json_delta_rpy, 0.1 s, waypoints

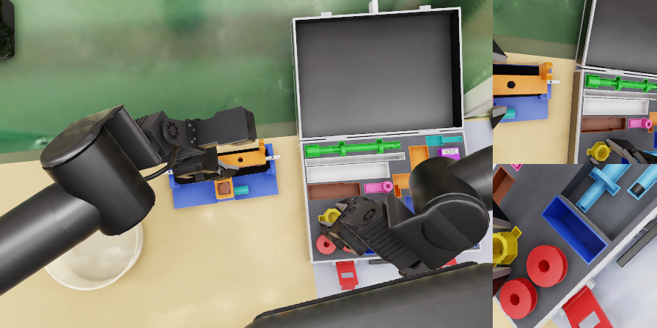R 185 -118 62, 19 15 -97, -59 80 0, 37. L 328 53 141, -5 -48 -87, -100 8 1, 41. Camera 190 50 904, 15 -3 -99, -22 -98 0

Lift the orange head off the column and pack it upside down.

{"right": {"position": {"x": -0.6, "y": 0.1, "z": -0.1}, "rotation": {"roll": -0.4, "pitch": -0.3, "yaw": -0.3}, "grip": 0.37}, "left": {"position": {"x": 0.4, "y": -0.2, "z": 0.3}, "rotation": {"roll": 0.0, "pitch": 0.1, "yaw": 0.0}}}
